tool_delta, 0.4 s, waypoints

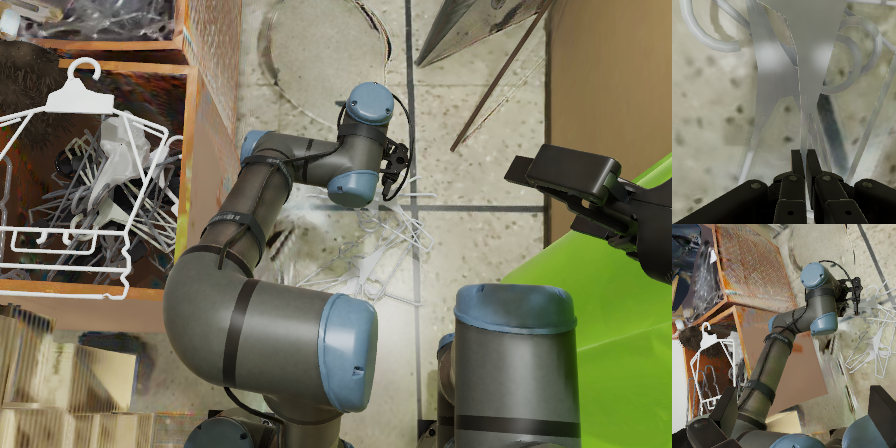R 164 471 174, -46 75 48, 74 62 -25, 88. L -5 1151 455, -14 99 -5, -34 -10 -94, 4. Camera 1211, -2 95 30, 100 2 0

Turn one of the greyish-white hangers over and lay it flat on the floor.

R500500500500500496496 L499500493500500500496
